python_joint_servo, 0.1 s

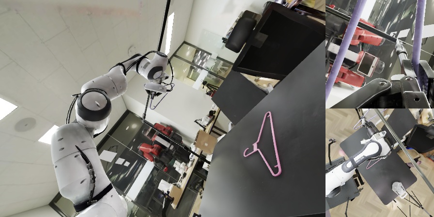R joints -28 31 30 -73 76 93 -34, 705 177 668, 4 100 1, -40 1 92, 7. Camera 24 -481 378, 68 71 19, 47 -23 -85
arm.servo_j([-0.495, 0.537, 0.519, -1.272, 1.330, 1.619, -0.601])
arm.gripper.move(0.007)

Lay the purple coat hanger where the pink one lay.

arm.servo_j([-0.526, 0.475, 0.526, -1.354, 1.349, 1.599, -0.604])
arm.gripper.move(0.000)
